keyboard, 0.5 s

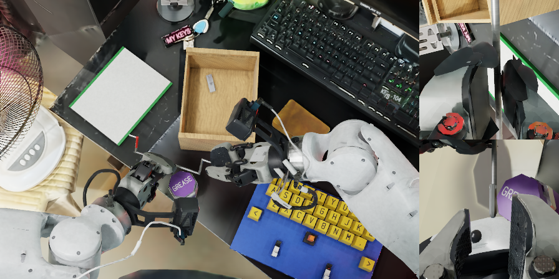R 6 907 194, -91 42 2, 27 56 78, 22. L -85 930 204, 48 55 68, -18 82 -54, 3. Camera 1079, 0 97 26, 100 0 0

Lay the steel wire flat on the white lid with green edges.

R> a11 f4 w6 i9 e8 j1 z11 L> a37 f7 w17 k6 q3 x3
